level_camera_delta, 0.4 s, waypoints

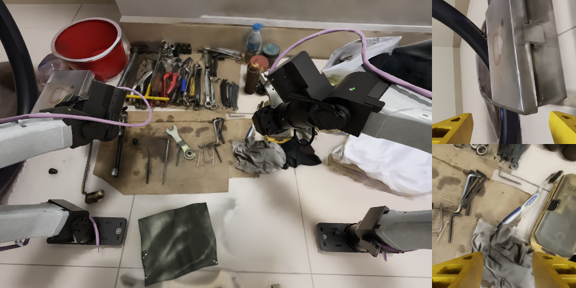R 127 441 299, -24 84 49, 91 2 42, 38. L -394 466 340, -74 39 54, 42 90 -7, 60. Camera 617, -1 89 46, 100 1 0

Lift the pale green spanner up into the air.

R353570504507484502499 L492538502508503532501
